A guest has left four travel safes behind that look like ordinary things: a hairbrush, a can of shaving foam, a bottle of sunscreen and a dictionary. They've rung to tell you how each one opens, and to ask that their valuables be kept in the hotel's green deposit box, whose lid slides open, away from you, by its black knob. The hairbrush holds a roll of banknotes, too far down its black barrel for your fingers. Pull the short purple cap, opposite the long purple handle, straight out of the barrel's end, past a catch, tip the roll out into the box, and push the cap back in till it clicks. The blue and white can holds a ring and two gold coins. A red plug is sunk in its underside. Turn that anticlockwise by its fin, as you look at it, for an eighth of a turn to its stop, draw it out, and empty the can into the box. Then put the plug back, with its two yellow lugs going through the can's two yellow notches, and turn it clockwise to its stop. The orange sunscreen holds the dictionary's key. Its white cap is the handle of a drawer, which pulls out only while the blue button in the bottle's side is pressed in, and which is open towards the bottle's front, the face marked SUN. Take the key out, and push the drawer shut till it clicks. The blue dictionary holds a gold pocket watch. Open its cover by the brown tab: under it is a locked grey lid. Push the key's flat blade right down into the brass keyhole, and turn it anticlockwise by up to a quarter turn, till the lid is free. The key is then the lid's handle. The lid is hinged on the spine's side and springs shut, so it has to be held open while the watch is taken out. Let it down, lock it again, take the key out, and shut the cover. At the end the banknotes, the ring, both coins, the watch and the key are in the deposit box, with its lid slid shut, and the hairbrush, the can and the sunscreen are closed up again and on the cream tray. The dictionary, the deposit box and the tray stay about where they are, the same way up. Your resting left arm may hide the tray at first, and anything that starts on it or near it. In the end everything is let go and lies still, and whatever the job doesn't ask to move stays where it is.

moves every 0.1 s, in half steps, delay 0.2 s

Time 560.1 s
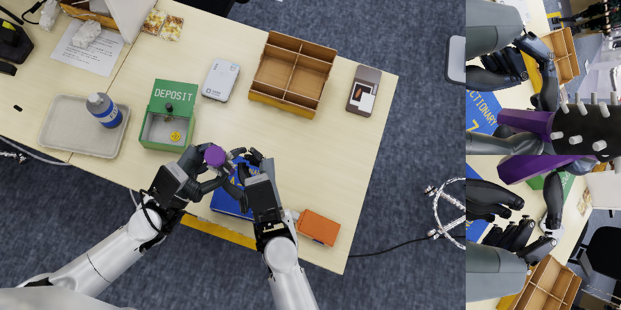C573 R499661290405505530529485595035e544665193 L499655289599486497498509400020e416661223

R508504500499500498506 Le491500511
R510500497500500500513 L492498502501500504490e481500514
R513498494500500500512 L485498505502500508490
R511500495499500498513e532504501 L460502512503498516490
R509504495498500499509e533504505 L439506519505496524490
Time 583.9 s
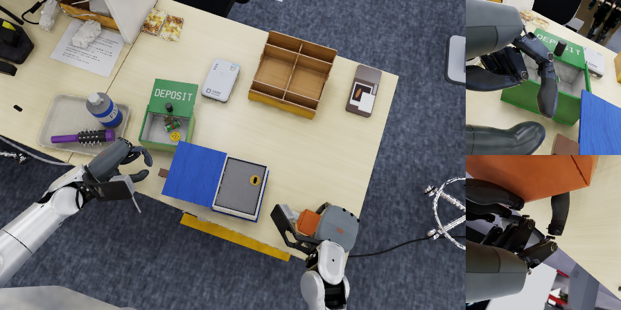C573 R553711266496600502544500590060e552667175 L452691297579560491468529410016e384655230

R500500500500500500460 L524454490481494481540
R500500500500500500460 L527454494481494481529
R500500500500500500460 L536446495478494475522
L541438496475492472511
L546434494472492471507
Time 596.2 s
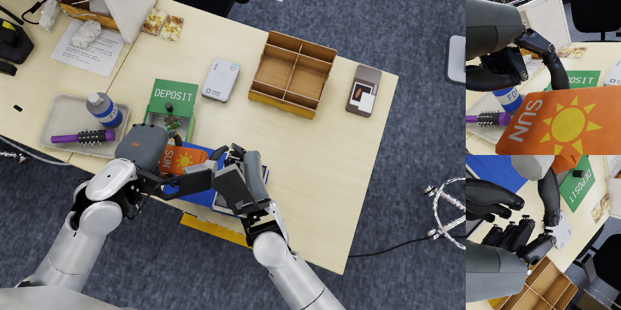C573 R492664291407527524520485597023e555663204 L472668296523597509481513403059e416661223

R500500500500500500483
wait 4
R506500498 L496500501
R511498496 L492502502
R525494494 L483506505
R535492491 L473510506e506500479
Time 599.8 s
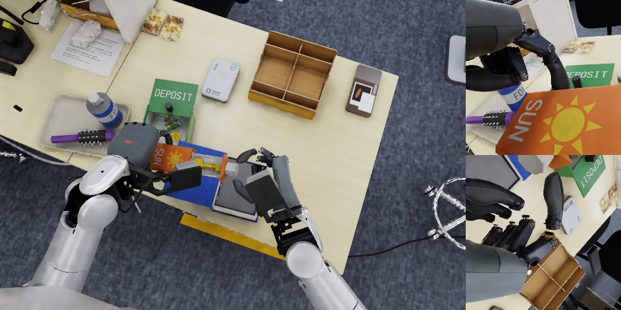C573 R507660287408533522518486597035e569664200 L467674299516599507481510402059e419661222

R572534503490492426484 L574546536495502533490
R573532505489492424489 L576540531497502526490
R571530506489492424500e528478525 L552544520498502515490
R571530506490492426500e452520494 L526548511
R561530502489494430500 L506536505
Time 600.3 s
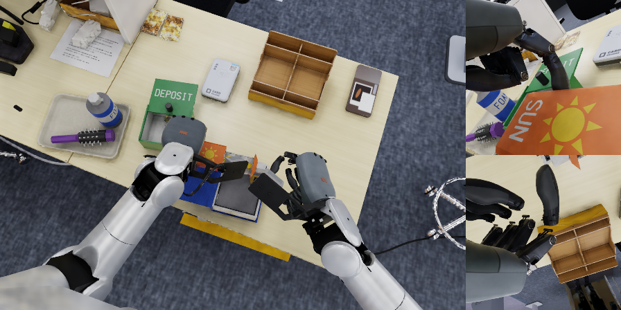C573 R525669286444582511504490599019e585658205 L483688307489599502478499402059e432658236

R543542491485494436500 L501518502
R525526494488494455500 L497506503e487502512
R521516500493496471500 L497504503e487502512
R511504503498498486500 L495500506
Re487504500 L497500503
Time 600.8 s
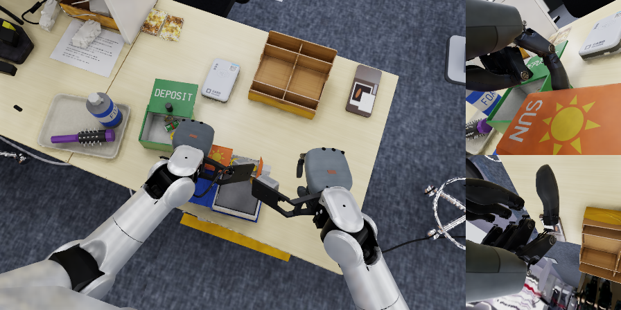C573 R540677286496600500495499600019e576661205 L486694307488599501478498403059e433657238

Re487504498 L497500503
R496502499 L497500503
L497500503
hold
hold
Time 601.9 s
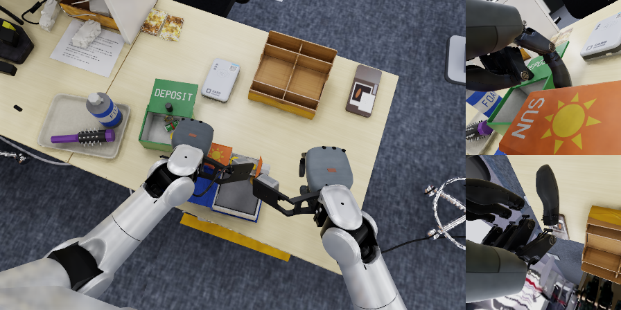C573 R541677287500600500494500600019e574661206 L485694307487599502478499403068e432657239

R491502497 L500488500
L492460507500500500507
R504498501 L483434512500500500507
R483508512e449506499 L460420539501500498506
R456518522e429504507 L441424560501500498505
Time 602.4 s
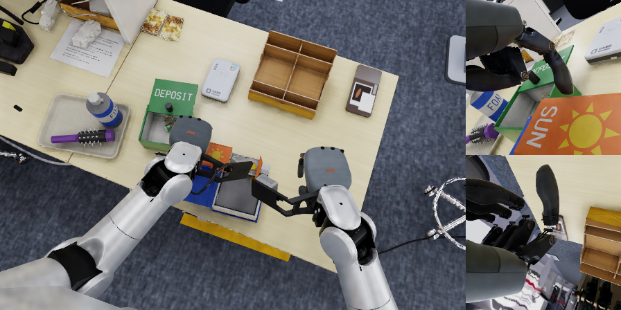C573 R540677287500600500494500600019e569663205 L484689308486599501477498403072e432657240

R420530527 L445438559
R411532536 L459452544e496492528
R410532540 L478474523e504494511
R410530542 L494490508
R445514525e455484524 L504498499e504500499
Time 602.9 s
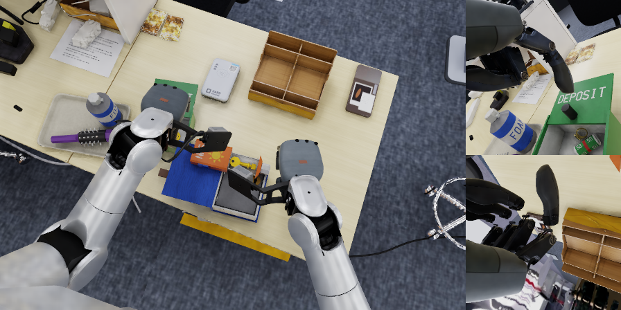C573 R526684294500600500495500600019e558662209 L472674319487599502477499403074e429655247

R478498509e485492511 Le502500499
R496498501e506498505 Le502500499
Re512498507 Le502500499
R476512511
R476512511e488490516 Le500500500
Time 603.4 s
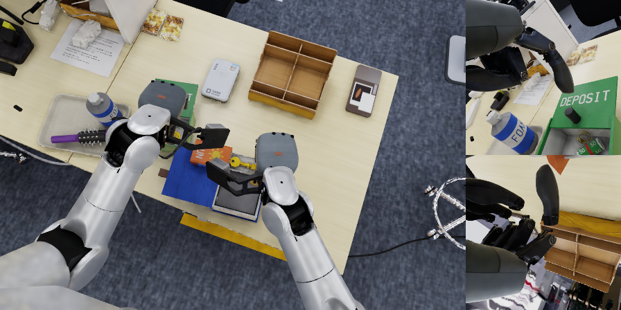C573 R517686298499600500494500600019e552659214 L472673320487599502477499403074e430655248

R480500504e502492512 Le500500500
Re516496510 Le500500500
Re517496509 Le500500500
Re517496507 Le500500500
R476512510
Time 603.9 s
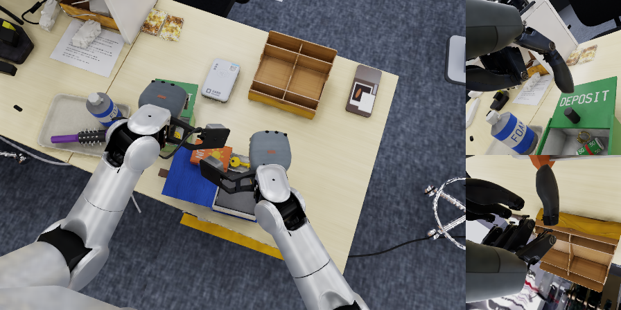C573 R514687299499600500494500600019e552657217 L472673320487599502477499403074e430655247

R473512508e491488517 Le500500500
R480500502e503490516 Le500500500
R499496502e516494512 Le500500500
R495504504
R495506504e501494510 Le502500499
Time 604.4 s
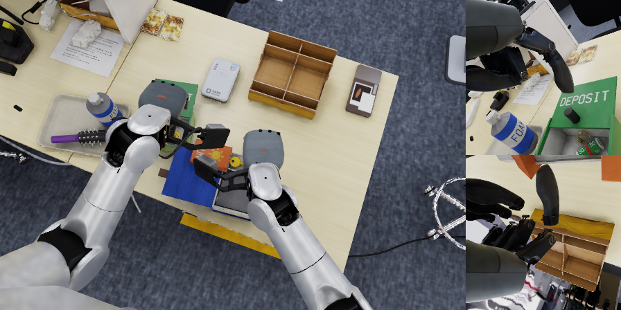C573 R510689300499600500494500600019e552655219 L472673320487599502477499403074e430655247

R494502500e507494510 Le502500499
R488502502
R493504504
R494502502
hold
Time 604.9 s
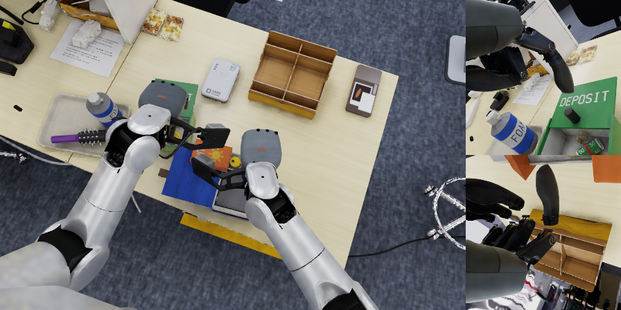C573 R509690301500600500494500600019e552654221 L472673320487599502477499403074e430655247

hold
hold
hold
hold
hold
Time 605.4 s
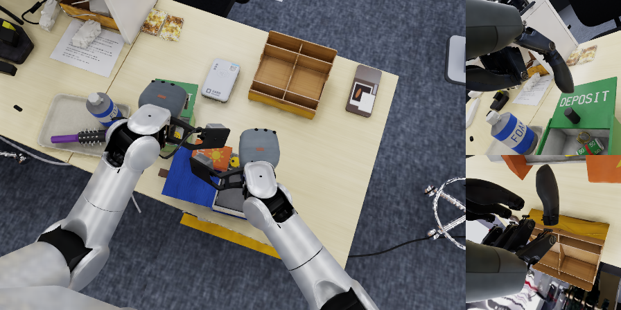C573 R508690301500600500494500600019e552654222 L472673320487599502477499403074e430655247

hold
hold
R502506499
R506512500
R509522501
R509528503500502500500
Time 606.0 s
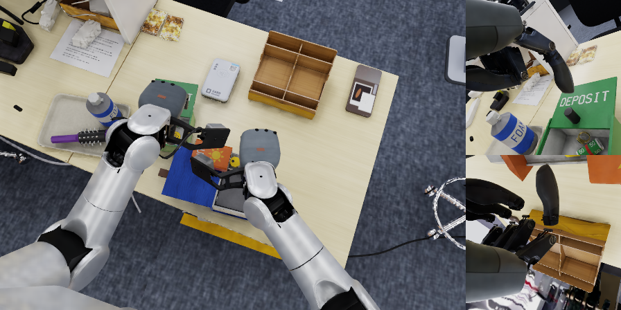C573 R509690301500600500494500600019e552654222 L472673320487599502477499403074e430655247

R505518503e500500500 Le502500499
R500514500
R498508499e501498502 Le500500500
R498512499
R501510502
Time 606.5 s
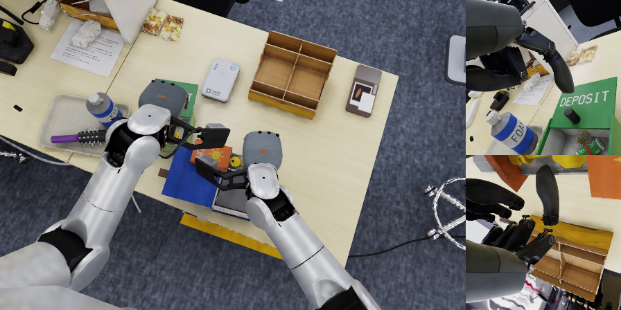C573 R510695302500600500496500600019e553654222 L472673320488599502477499403074e430655247

R500510500
R499510496499500498483
R501508496498500499483
R499504496
R499504496
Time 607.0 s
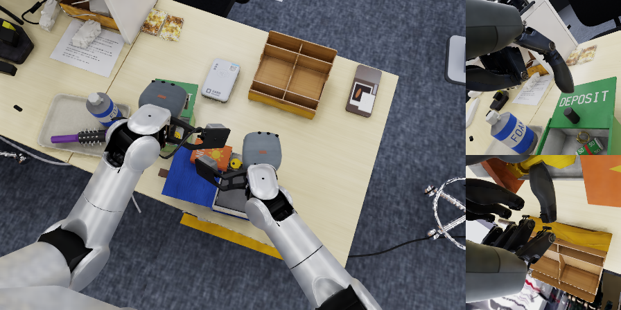C573 R510697302500600501496499600006e552653222 L472673320488599502477499403074e430655247

R499504496
R499504496
R499504496
R499504496
R499504496
R499504498
R499504498
R499504496
R499504496
R499498496
R499492496
R505468496500496500500
R510444497502494501500
R519446480508474500500e543520476
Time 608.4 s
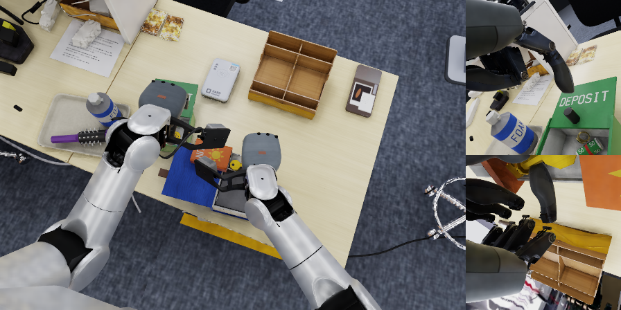C573 R510696301500600499495501600006e554654221 L472673320488599502477499403074e430655247

R524460461514452498500e569524466
R531480443514440498500 L503504497
R536486439513434496500 L506508494
R541486442515434493500 L529530470
R542482445517434493500 L551552449
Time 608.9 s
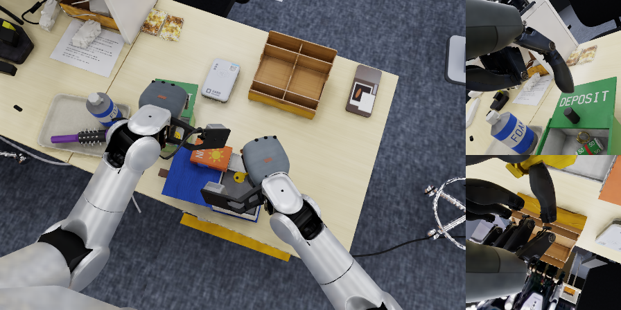C573 R512686291498600507458493590006e568657217 L472673319487599502477500403074e431655246

R538482455515440495500 L562560441
R536482462513448496500 L559554448
R525486478510468497500 L544534468
R514492491506486498500 L530520482e506498500
R504494499504494499500 L513508496e499498509
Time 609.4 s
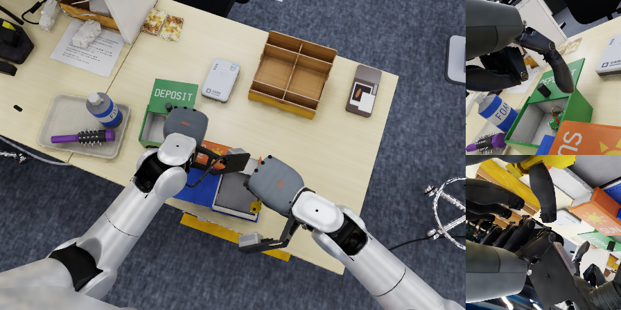C573 R519683278495599515418487555006e589651215 L484685309487599503478500403074e434657239

R500494500 L504500501
R499492502
R499494502
R499494502e495504497
R498496501
R496496499
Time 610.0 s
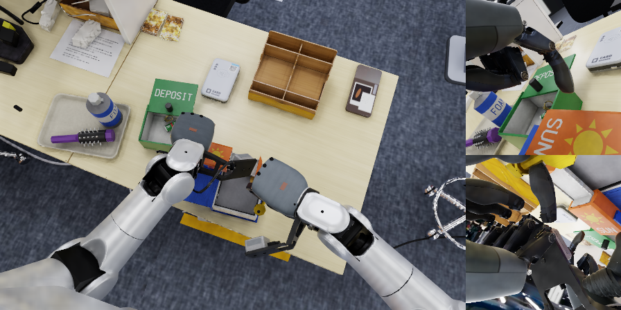C573 R520682277495598517415487551006e591650215 L486686308487599502477499403074e435656239

hold
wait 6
L500508500
L501516502
L499530504498502501500
L495540506
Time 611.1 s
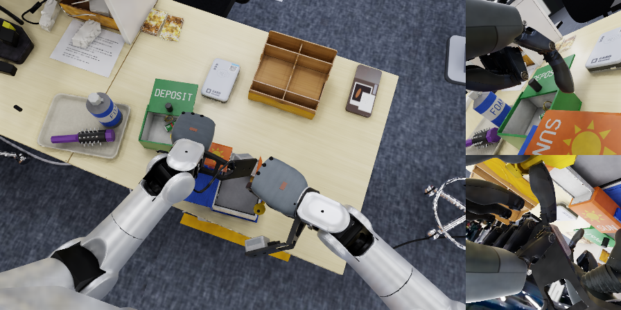C573 R520682277495598517415487551006e591650215 L487687308488599502478499403075e435656239

L495532506
L497522503
L499510502502502499460
L496504501502502499460
L496502501500500500460
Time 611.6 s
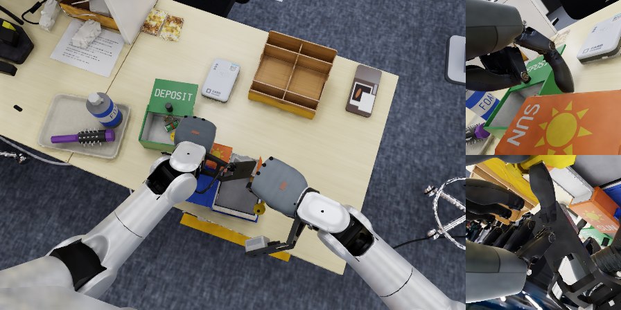C573 R520682277495598517415487551006e591650215 L487694309488599501476498403068e434656240

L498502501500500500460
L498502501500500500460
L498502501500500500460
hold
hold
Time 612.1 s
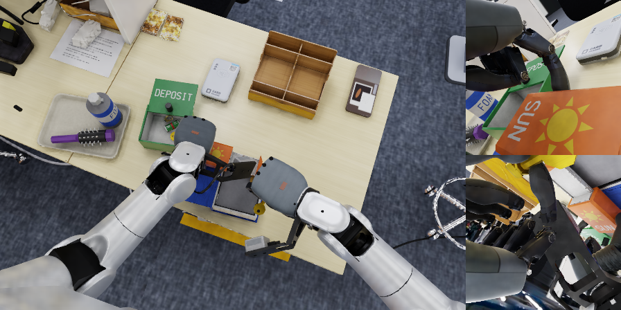C573 R520682277495598517415487551006e591650215 L487694309488599502476499403059e433657240

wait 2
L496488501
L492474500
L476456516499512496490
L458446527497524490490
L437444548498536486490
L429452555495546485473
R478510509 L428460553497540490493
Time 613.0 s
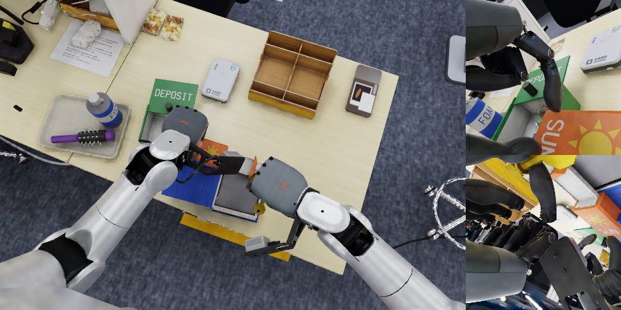C573 R520682277495598517415487551006e591650215 L482687311491600500467497406029e428657243

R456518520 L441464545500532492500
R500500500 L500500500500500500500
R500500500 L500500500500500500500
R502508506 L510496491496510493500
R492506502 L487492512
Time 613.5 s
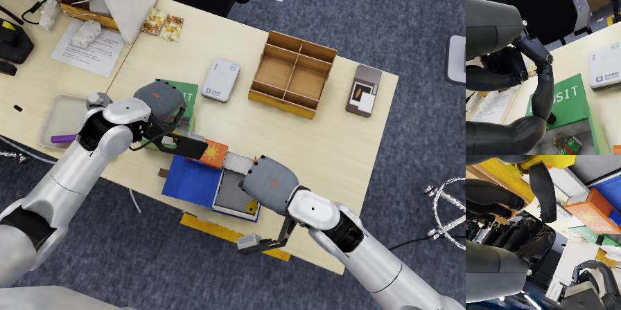C573 R517683279494598517415486551006e588651216 L470680319500600498443498418000e410653256

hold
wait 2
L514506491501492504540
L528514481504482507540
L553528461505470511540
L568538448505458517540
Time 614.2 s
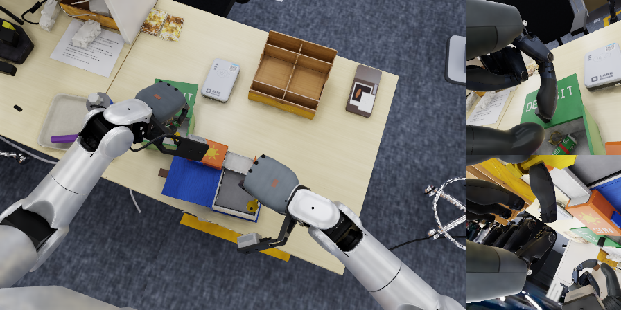C573 R516683279495598517415487551006e587651216 L471680319499600499445499417020e412654255

L564532451502468512539
L549522462502480506523
L522510483501490504509
L511506488
hold
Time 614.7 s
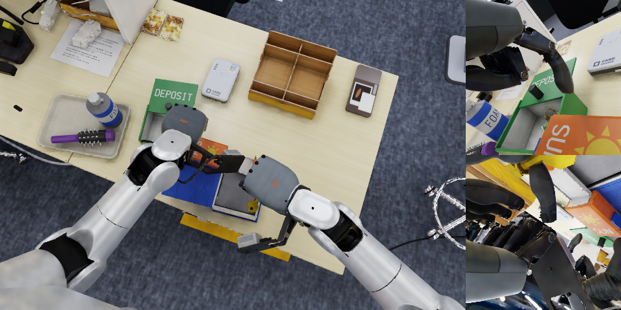C573 R516684279495598517415487551006e587651216 L482687311488599503469499405073e429657243

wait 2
L502508499
L502516499
L504530499499498498500
L502540499
L499534498
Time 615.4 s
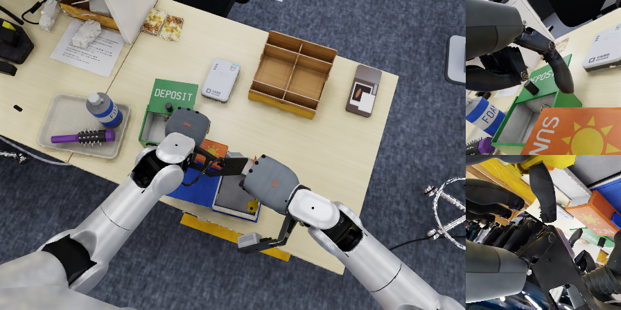C573 R516684279495598517415487551006e587651216 L483688311488599502470498405074e430657242

L499520498
L500510500501500502460
L500504500501500502460
L500500500500500500460
L500500500500500500460
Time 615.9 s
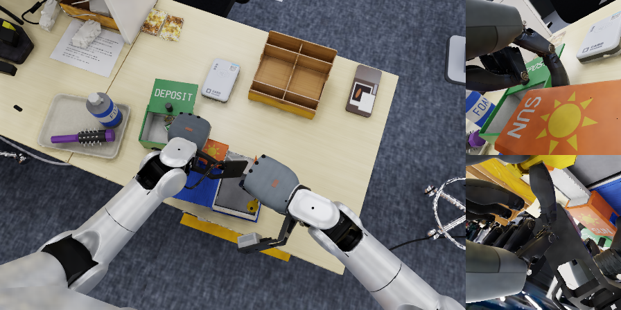C573 R516684279495598517415487551006e587651216 L483695311488599502471498404060e429657242

L500500500500500500460
L500500500500500500460
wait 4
L498490501
L496478501
L483462514498508494490
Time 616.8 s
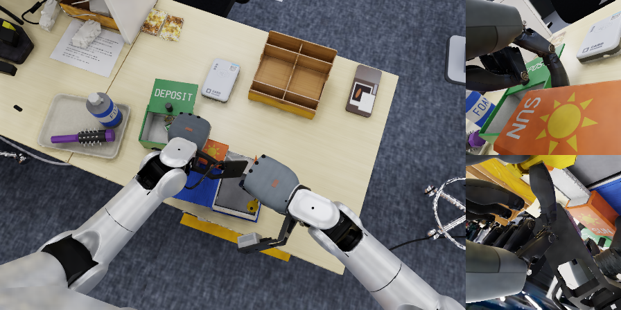C573 R516684279495598517415487551006e587651216 L483695311488599501471498404059e429657243

L472454525497518490490
L454460549495538483490
L446470563490554476490
R487504506 L440476562494544481490
R474508512 L451478553495534485490
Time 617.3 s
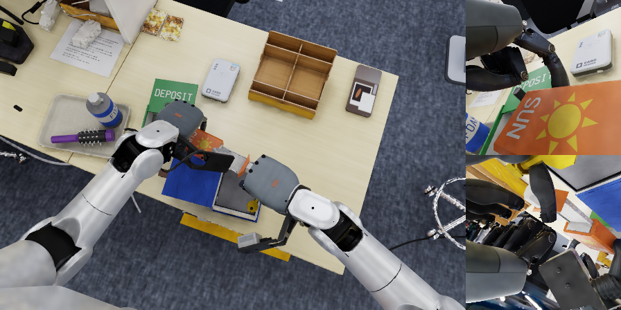C573 R516684279495598517415487551006e587651217 L478687315499600497450497414059e420656249

R457510517 L475488528498520492490
R450512520 L484492517502506499490
R457508515e453510510 L499496502
R469504509e463510503
R481502500
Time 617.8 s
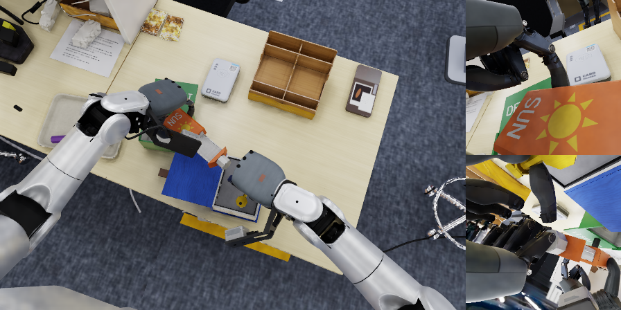C573 R510687283496598517415487551006e581652220 L470684323507600493433499426059e407650262

R491500499
hold
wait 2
L506498494498500499490
L512496490
L526492477497500497490
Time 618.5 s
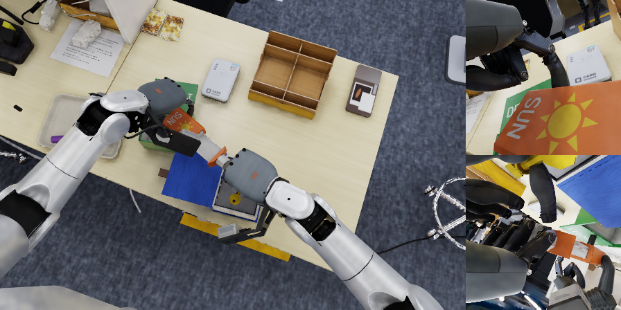C573 R507687284495598517415487551006e577653220 L470684323507599493433499426059e407650262

L536490466
L543490457
L547488456
L549488456
L547488456
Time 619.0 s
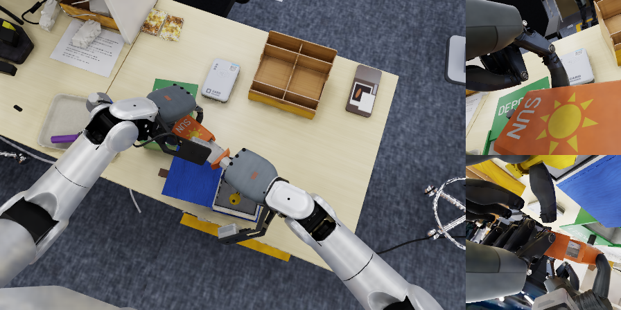C573 R507687284495598517415487551006e577653220 L477681317508599491433499426059e411652259

L534492467
L523494478
L513498488
L512498490
L510498491
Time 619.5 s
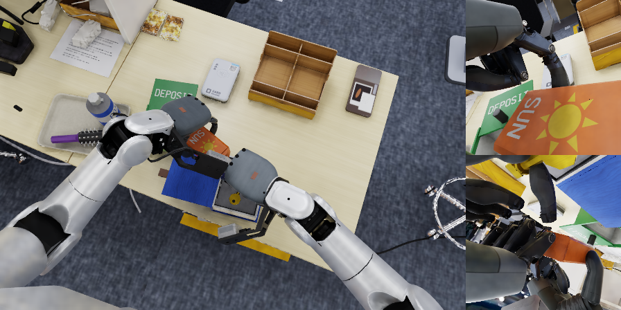C573 R507687284495598517415487551006e577653220 L485679310508599491433499426059e416654255

L510498491
L508498491
L508498491
L508498491
L508498491
L508498491
L508498491
L499502502
L489504512
L451514517500498500490
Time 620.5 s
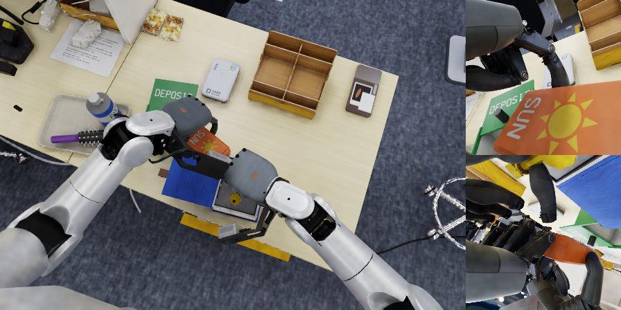C573 R507687283495598517415487551006e577653220 L485679310508599492433499426059e416654254

L416522519501492504490
R500498500498504507500 L387528505502486506490
R501498502496508514500 L376528492502482506490
R506496505490516528500 L367524488502482508490
R510496505485522538500 L366516493502482508490
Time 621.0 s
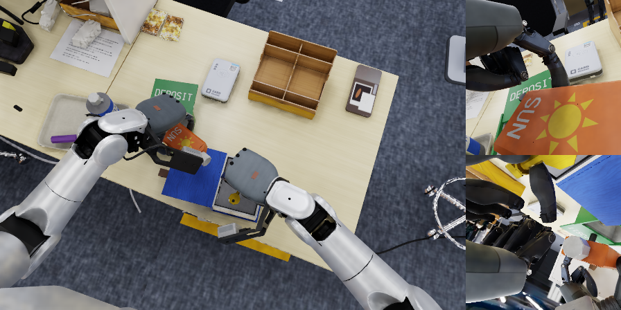C573 R506686284492598517416484552006e577653219 L468683313508599493437499422059e404655252

R511498503482524543500 L366510499502484508490
R509500501482524545500 L365508504502486506490
R509500501482524543500 L364506508502486506490
R507500502482524543500 L366504512502484508490
R505496503482524545500 L368506520502484508490
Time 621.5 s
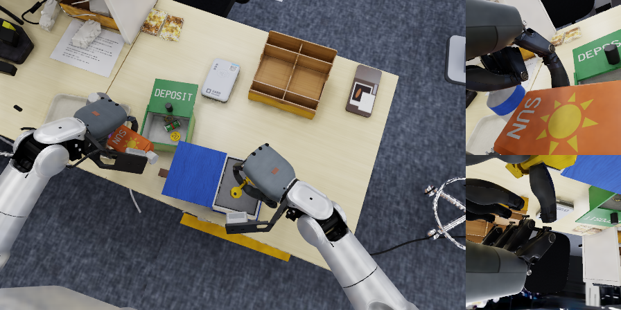C573 R508683286459591510438465570006e575658212 L435685313504600496449499414059e384653241

R503498503482524545500 L370508525502484508490
R503498503482524545500 L373512537500482508490
R502496501483522547500 L378516546500482508490
R502496501483522547500 L393524562502482508490
R503496503482524545500 L404530575505480509490
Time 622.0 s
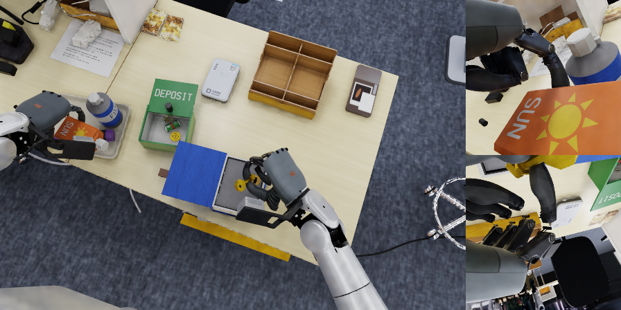C573 R510681288428569510472457586006e569663204 L403687320499600498462498408059e372646240

R501496504482524545500 L434544585504482507490
R501494502482522545500 L456554589504484505490
R501494502483522547500 L483562562502490501490
R501494504483524547500 L497564532
R499494504482524545500 L504558511
